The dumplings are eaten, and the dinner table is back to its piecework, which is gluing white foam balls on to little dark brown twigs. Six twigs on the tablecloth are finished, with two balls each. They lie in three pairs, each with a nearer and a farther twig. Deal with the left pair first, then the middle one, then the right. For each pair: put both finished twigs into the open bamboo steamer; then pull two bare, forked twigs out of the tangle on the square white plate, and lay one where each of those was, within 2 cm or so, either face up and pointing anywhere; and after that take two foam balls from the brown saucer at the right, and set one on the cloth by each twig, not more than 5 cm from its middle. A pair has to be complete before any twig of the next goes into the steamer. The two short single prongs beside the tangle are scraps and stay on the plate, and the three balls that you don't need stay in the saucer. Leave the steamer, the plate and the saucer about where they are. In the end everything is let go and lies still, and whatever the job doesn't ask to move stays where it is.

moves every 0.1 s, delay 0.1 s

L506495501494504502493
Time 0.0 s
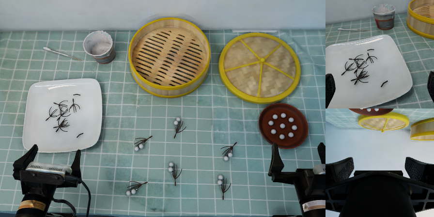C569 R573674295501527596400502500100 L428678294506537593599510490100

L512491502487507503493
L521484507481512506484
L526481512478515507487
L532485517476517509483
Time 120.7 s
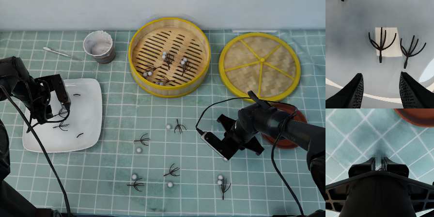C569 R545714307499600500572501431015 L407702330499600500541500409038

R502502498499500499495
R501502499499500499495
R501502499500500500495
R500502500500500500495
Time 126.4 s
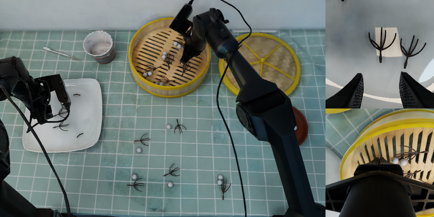C569 R514705381487596526443514419005 L407702330499600500541500409038

R500490500501500500511
R500483500503500501500
R501468494502504502500
R502454488502508504500
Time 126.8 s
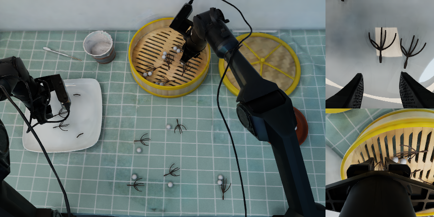C569 R514703380486595527443515419020 L407702330499600500541500409038

R506456467498514504500
R509466446494517504500
R511483432492519503500
R509493428492519503500
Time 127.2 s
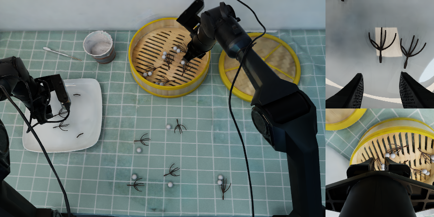C569 R518691369487596526430509429020 L407702330499600500541500409038

R509500427492519503500
R510503427493520503500
R511507428493520502500
R511510429493520502500
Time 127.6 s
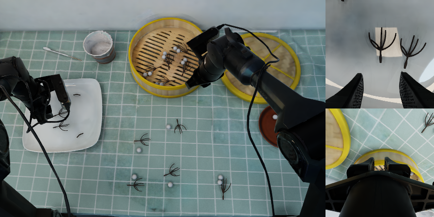C569 R522691344490598518415501447020 L407702330499600500541500409038

R511513429493520501500
R511515429493520501500
R511515430493520500500
R512516430493520500500
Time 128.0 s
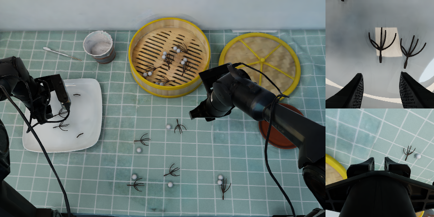C569 R526695320493599511405497469020 L407702330499600500541500409038

R512516430493520499500
R513517429494521499500
R512516434494519498500
R512515439495518498500
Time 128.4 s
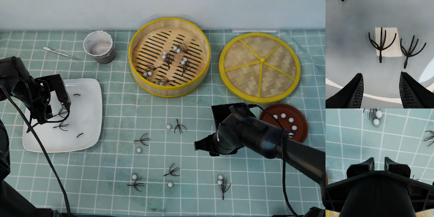C569 R531701296496600505400497492020 L407702330499600500541500409038

R510512451496514498500
R508510461497512499500
R504505477498507499500
R502502488499503500500
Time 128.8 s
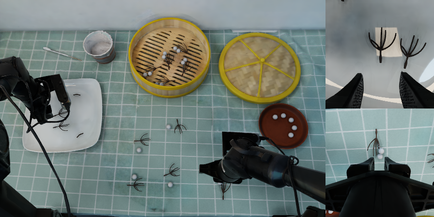C569 R534705281499600501400499508020 L407702330499600500541500409038

R501500494
R501501495
R501501495
R502501495
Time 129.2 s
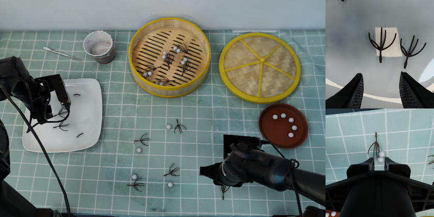C569 R534705280499600502401499510020 L407702330499600500541500409038

R502500496
R501500498
hold
hold
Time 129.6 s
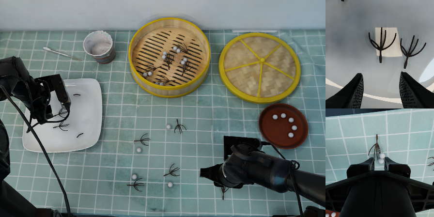C569 R534705279499600501400499509020 L407702330499600500541500409038

R500502492
R500504485
R500509475
R500514470
R499518478
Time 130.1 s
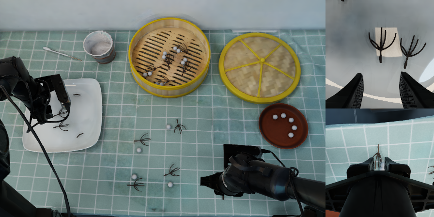C569 R534707273500600500400500509020 L407702330499600500541500409038

R498520488
R498517497
R499514500
R500510501
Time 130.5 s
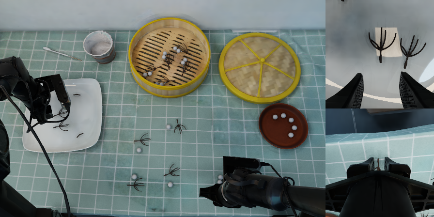C569 R534712268498600501401498510020 L407702330499600500541500409038

R501509501
R502507500
R502506500
R502504501499499498495
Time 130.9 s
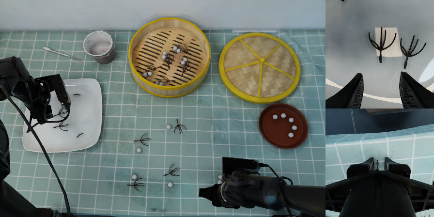C569 R533714268498600501401498511020 L407702330499600500541500409038

R502503501499499498495
R502503501499499498495
R501503501500499499495
R501502500500500499495
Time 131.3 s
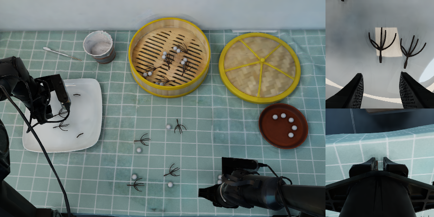C569 R533714268497600501401497510014 L407702330499600500541500409038

R503502500499500499495
R504502499499500498495
R504502499499500498495
R505502499
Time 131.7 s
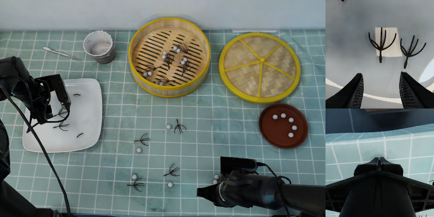C569 R532714269496600502401496510002 L407702330499600500541500409038

R505502499
R505502499
R505502499
R505493499499500498509
R505483499
R503475504
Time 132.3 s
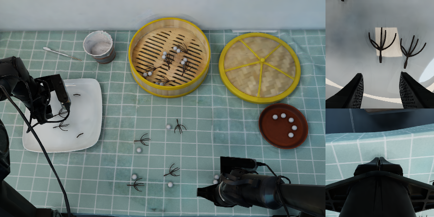C569 R533714269498600501400498509002 L407702330499600500541500409038

R496468512
R493476512
R495485507
R496491503
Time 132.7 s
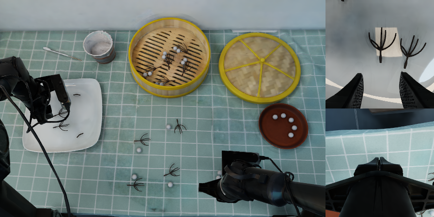C569 R533708271501600500400501509002 L407702330499600500541500409038

R495492502501501503500
R495493502501501503500
R495493502501501503500
R496495502
